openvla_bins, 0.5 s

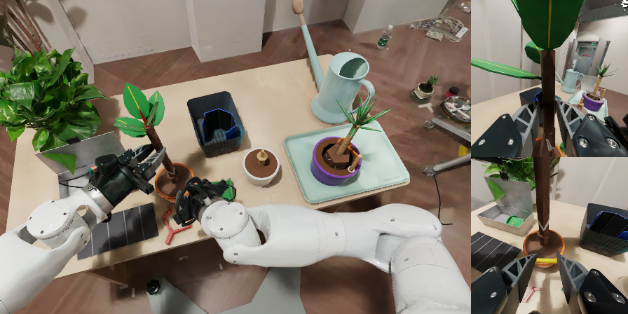R -121 86 755, -51 -24 82, 77 -56 31, 33. L -182 -16 683, 63 -62 48, 78 45 -44, 20. Camera 817, 0 -49 -87

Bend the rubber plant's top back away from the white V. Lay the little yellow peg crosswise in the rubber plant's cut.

116 122 126 125 127 121 63 127 127 129 124 132 125 0
